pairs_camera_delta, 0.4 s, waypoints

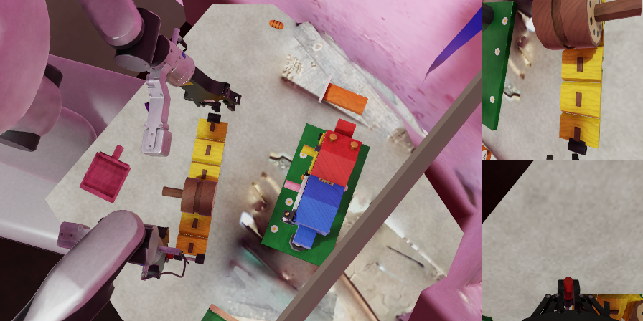R -138 166 1321, 10 19 98, 17 -97 17, 11. L -34 -103 1360, 49 34 80, -85 0 52, 26. Camera 1343, 0 -18 -98

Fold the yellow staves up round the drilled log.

R: position x=+0 y=+0 z=+0 rotation rx=+0.0 ry=+0.0 rz=-0.1 grip=-11 | L: position x=-2 y=+3 z=+0 rotation rx=-0.1 ry=+0.2 rz=+0.0 grip=+1
